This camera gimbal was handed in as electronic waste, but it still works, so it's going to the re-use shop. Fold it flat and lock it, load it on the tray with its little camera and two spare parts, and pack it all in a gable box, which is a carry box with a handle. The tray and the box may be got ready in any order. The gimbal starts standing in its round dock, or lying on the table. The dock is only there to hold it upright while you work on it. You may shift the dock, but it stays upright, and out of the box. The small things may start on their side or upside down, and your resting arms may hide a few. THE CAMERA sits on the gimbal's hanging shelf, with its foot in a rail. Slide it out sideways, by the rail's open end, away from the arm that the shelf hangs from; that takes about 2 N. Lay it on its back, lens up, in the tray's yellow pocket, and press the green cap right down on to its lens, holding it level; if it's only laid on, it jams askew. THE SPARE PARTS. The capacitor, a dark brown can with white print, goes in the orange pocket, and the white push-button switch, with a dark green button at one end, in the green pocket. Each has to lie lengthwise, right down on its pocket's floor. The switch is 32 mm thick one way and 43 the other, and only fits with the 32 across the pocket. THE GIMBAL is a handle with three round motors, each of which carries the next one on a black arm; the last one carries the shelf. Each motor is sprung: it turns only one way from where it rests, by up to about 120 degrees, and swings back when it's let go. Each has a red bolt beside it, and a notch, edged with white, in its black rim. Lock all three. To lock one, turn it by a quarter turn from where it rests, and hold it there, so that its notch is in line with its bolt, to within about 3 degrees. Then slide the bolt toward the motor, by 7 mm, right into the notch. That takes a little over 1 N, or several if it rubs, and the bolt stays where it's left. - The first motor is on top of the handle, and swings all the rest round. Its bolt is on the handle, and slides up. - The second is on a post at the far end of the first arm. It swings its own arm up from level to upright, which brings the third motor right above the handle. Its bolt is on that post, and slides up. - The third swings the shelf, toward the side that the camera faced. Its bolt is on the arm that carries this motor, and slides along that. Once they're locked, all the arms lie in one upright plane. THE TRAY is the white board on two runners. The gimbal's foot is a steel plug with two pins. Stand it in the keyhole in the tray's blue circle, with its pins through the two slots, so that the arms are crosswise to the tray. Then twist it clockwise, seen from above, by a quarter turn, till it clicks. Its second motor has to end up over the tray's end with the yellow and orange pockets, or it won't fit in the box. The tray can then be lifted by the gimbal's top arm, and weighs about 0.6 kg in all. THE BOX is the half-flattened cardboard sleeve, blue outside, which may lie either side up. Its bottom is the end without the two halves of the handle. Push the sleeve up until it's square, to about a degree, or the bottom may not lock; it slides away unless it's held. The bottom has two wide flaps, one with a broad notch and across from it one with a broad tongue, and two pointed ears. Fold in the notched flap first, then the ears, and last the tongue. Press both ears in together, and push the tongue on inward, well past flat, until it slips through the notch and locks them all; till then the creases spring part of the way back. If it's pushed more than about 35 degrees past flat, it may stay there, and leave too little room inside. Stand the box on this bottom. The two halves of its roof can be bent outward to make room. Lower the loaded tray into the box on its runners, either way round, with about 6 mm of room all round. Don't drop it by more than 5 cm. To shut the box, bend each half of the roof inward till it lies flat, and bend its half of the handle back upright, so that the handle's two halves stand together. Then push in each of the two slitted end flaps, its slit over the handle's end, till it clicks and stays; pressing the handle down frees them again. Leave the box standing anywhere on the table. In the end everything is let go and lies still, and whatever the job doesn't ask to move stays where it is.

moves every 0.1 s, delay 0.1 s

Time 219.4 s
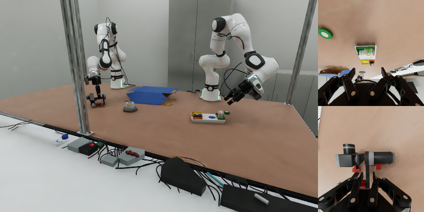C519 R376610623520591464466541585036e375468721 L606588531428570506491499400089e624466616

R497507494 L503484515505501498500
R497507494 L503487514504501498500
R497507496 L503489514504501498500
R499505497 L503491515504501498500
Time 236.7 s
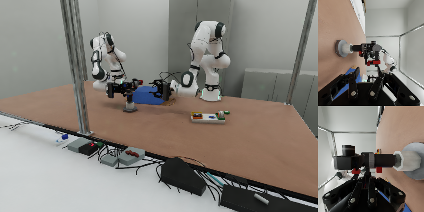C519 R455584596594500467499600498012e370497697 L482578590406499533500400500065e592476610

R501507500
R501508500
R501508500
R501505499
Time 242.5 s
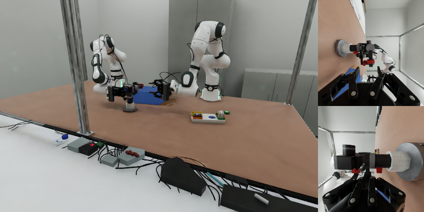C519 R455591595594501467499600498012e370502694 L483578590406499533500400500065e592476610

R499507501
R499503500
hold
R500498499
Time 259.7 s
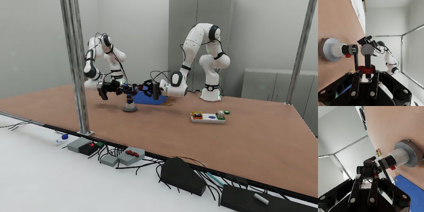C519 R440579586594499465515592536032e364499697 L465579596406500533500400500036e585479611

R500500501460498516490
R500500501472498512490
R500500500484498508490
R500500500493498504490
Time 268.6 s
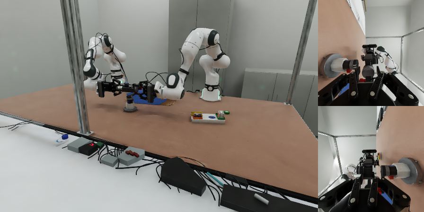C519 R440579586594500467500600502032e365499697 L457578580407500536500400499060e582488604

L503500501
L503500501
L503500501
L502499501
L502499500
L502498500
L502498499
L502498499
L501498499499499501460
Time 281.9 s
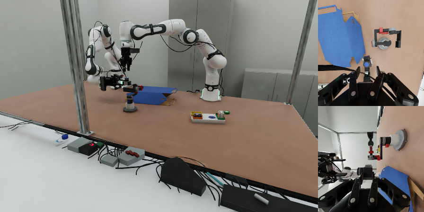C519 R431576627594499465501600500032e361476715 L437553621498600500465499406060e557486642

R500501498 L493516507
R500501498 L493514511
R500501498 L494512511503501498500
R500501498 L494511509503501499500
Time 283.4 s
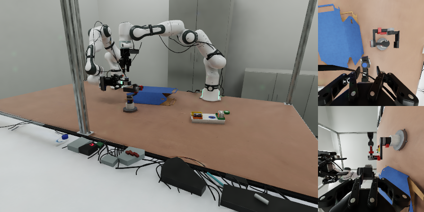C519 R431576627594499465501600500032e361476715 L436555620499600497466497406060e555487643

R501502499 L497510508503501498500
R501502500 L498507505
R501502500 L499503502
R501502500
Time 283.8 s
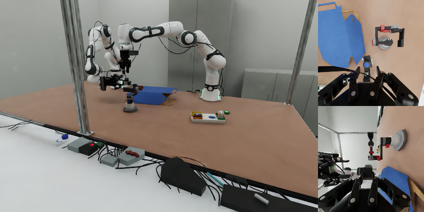C519 R431576627593499465501600500032e361476715 L435558623500600500466500406060e554489644

R501502500 L501498500
R501502500 L502497500
R501502500 L502498500
R501502500 L502499500
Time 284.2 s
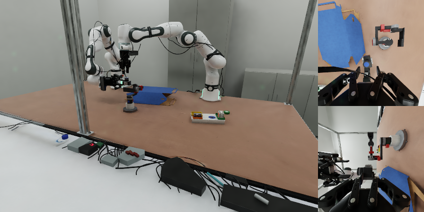C519 R431576627593499465501600500032e361476715 L434558623500600500466500406060e553490644

R501502500 L502499500
L502499500
hold
hold
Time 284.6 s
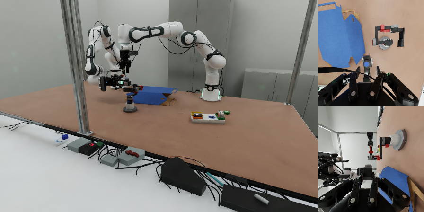C519 R431577627594499465501600500032e361477714 L435558623500600500466500406060e553490644

hold
L502510504500493500500
L503519508500487500500
L503521509500485500500
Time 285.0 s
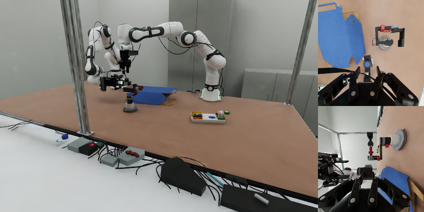C519 R431577626593499465501600500032e361477714 L435558623500600500467501406060e553490644

L502524508499488501500
L501522505499491501500
L502519503499493501500e503493510
L502514501500495501500e503493511
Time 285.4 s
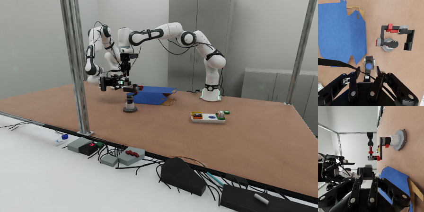C519 R431577626593499465501600500032e361477714 L435564625501600501476501403060e553490645

L501512500499496502500
L501511500499498502500
L501512499
L502513498
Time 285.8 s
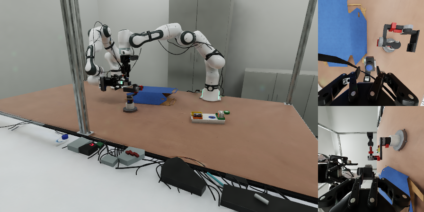C519 R431577626593499465501600500032e361477714 L435567626501600500478501402060e552490648

L502513498
L502511498e502495508
L501508499e502495508
L501506498
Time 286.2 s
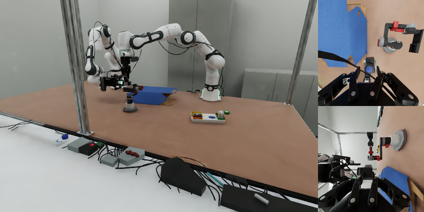C519 R431577626593499465501600500032e361477714 L435570626501600501479502402060e552490648

L501504499
L501504499
L501504497
L501504497
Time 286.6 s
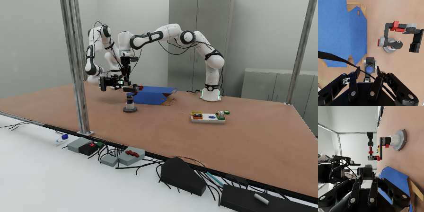C519 R431577626593499465501600500032e361477714 L435570626501600500479501402060e552490650

L501504497
L501504498
L501504498
L502504498
L503502499
L504499500
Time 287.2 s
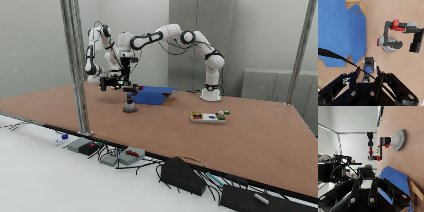C519 R431577626593499465501600500032e361477714 L435571625500600500479500402060e552490650

L504497501
L504495501
L503495501
L503496501
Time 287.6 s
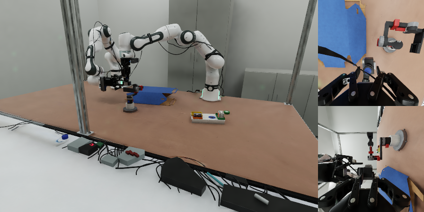C519 R431577626593499465501600500032e361477714 L435572625500600500480500402060e552490650

L502496501
L502497501
L502497501
L502497501
L502497501
L502497501
L502497501
L502497501
L502498501
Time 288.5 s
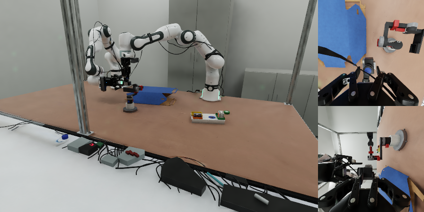C519 R431577626594499465501600500032e361477714 L435571625500600500479500402060e553489650

hold
hold
hold
L499501501500500500460
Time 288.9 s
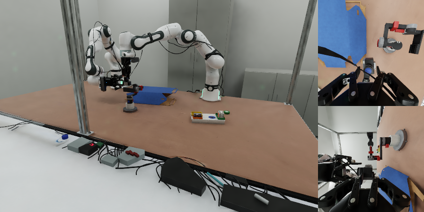C519 R431577626594499465501600500032e361477714 L436571625500600500479500402060e553488650

L499501501500500500460
L499501501500500500460
L499501501500500500460
L499501501500500500467
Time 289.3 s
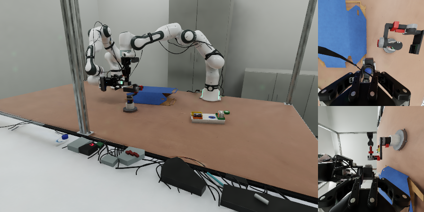C519 R432577627594499465501600500032e361477714 L436571625500600500479500402033e553488650

L499501501500500500467
L499501501500500500467
hold
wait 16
R499499499499500500528
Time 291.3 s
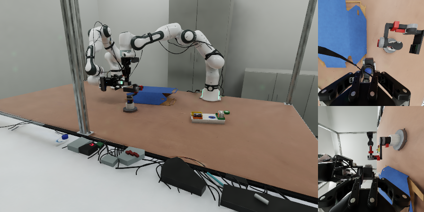C519 R432577627594499465501600500032e361477714 L436571625500600501479501402033e553488650

R500499499499500500528
R500499499499500500528
R499501499500500500519 L499500498
R499502499500500501506 L499498495
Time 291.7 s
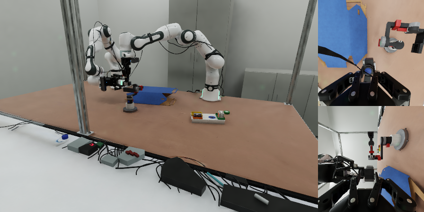C519 R432576627594498465502600499057e361477714 L436572627500600501479501402033e553488650

R499503498 L500497494
R499503498 L500496494
R499503499 L500496494
R499503499 L500496494
R499503499 L500496494
R499503499 L500496494
R499503499 L500496495
R499503499 L500497496
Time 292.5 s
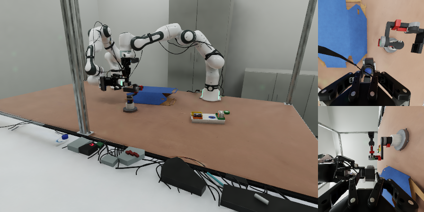C519 R432576627594498465502600499060e361477714 L436572626500600501479501402033e553489650

R500503500 L500498498
R488504505 L510488497
R477504509 L520477496
R469503512 L528469495
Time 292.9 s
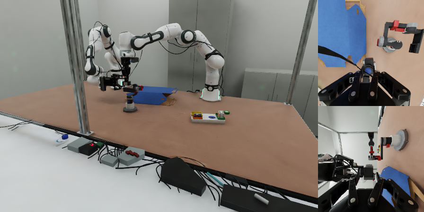C519 R430577627594498465501600499060e360477714 L435570625499600500479500402033e554488650

R464500515 L531459495
R464498517 L532453495
R465498519 L530450495500501497490e522474506
R476497517 L525464496500502497490e516481507
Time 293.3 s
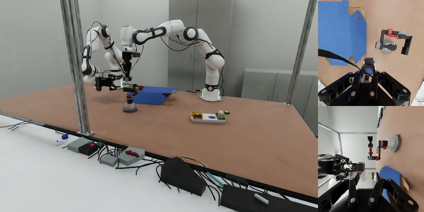C519 R420578629594499465500600498060e357477716 L439559622498600500481500402033e558483650

R488497513 L529477489500502497490
R497497510 L532488484501502498490
R503498509 L538494477502501498490
R503498508 L535497483503502498490
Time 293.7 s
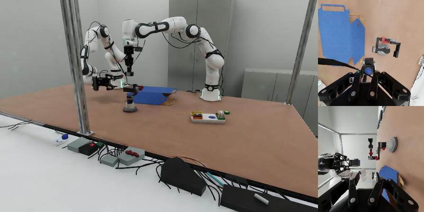C519 R414578631593499464500600498060e355476717 L444550617499600497482497402033e561479650

R503498508 L536499482503502499490
R503498507 L537501480503502500490
R503498507 L540504476503502500490
R503498507 L535504481503502500490
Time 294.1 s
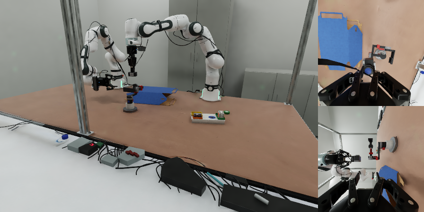C519 R414578631594499465500600498060e355476717 L451550610500600498483498402033e565475649

R503498507 L536504480503502501490
R503498507 L537504479502502501490
R503498506 L540504476
R502498505 L535503482
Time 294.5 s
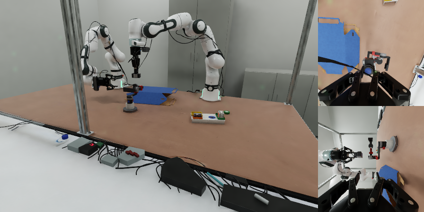C519 R415577632594499465501600498060e355476717 L460551599500600498484498401033e571471647

R501498502 L536503481
L538504480502502501490
L541505476
L535505482
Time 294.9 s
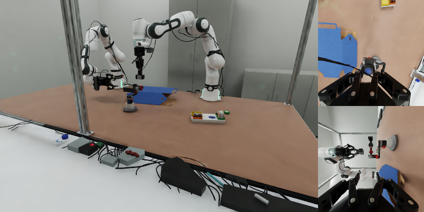C519 R415577633594499465501600499060e356475718 L468552591500600499484499401033e575468645

L538506483
L540507484501502501490
L544508482
L538507487
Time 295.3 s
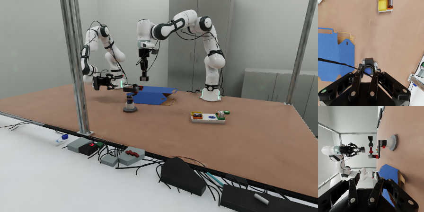C519 R415577633594499465501600499060e356475718 L477554583500600500486500401033e580466644

L541508488
L543509489500502500490
L548511487
L541509491
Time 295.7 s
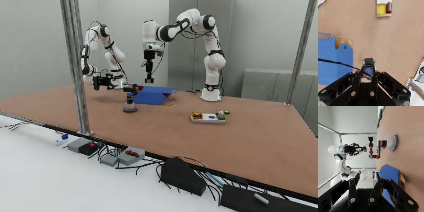C519 R415577633594499465501600499060e356475718 L487557577499600501487501401033e585463643

L544510492499503500490
L546511492499503500490
L550513491499503500490
L543510494499504500490
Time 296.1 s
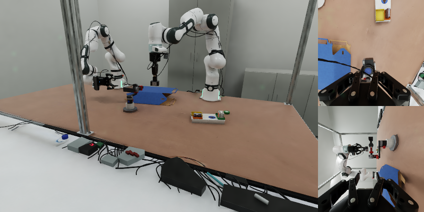C519 R415577633594499465501600499060e356475718 L497560572500600501488501401033e590461643

L544510494499504500490
L545510494499503501490
L549512492499503501490
L542510496500503500490
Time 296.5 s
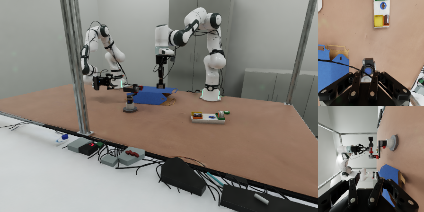C519 R415577633594499465501600499060e356475718 L506563568500600501489500401033e594460642

L543510496500504500490
L544510495499504500490
L547512492499504501490
L540510496499503501490
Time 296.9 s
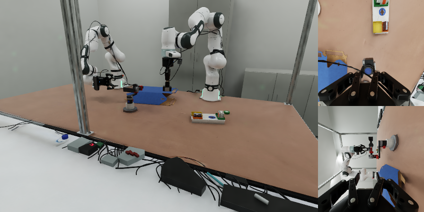C519 R415577633594499465501600499060e356475718 L518568563500600501490501401033e599458642

L542510496499503501490
L543510496499503500490
L546512494499504500490
L538509497500504501490
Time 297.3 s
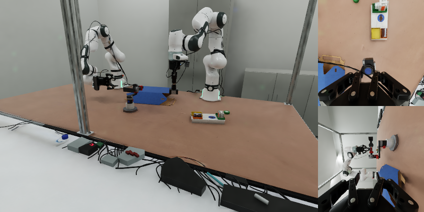C519 R415577633594499465501600499060e356475718 L528571559500600501491500400033e603457642

L539510497500504501490
L541510496499503501490
L545512494499503501490
L537509498499504501490
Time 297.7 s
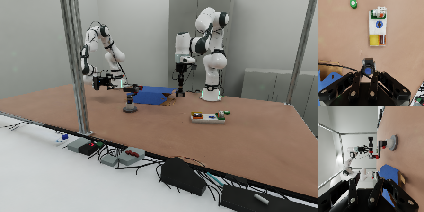C519 R415577633594499465501600499060e356475718 L540575554500600501492500400033e606457641

L538509498500504501490
L539510497500504501490
L543512495499504501490
L536509498499503501490
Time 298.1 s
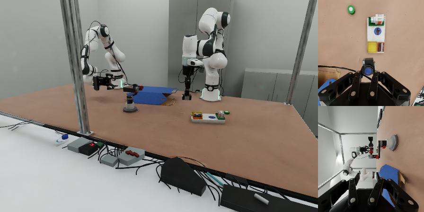C519 R415577633594499465501600499060e356475718 L551579550500600501492501400033e608457640

L535514499500503501490
L534518499500504501490
L534522498500504501490
L527520499500503501490
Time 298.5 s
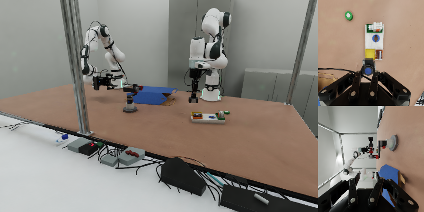C519 R415577633594499465501600499060e356475718 L561583546499600500493500400033e609457639

L518524502
L508527504
L502529505
L501527505
